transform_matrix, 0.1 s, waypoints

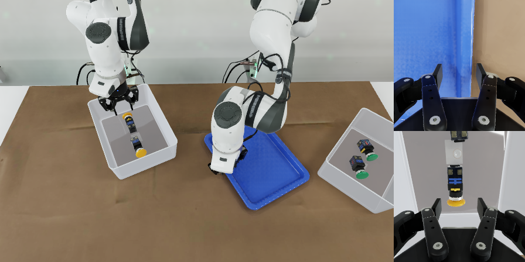R 394 -268 96, -2 -1 -100, 39 -92 0, 58. L 616 115 32, -7 12 -99, 44 -89 -14, 51. Camera 1035 -26 874, -57 3 -82, 3 100 2
right matrix: 0.922 0.386 -0.019 0.394 0.386 -0.923 -0.009 -0.268 -0.021 0.001 -1.000 0.096; gripper: 0.058
left matrix: 0.897 0.437 -0.070 0.616 0.443 -0.888 0.124 0.115 -0.008 -0.142 -0.990 0.032; gripper: 0.051

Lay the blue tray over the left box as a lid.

right matrix: 0.911 0.412 0.003 0.386 0.412 -0.911 -0.005 -0.265 0.001 0.006 -1.000 0.169
left matrix: 0.897 0.438 -0.067 0.621 0.443 -0.889 0.115 0.113 -0.010 -0.133 -0.991 0.018; gripper: 0.044
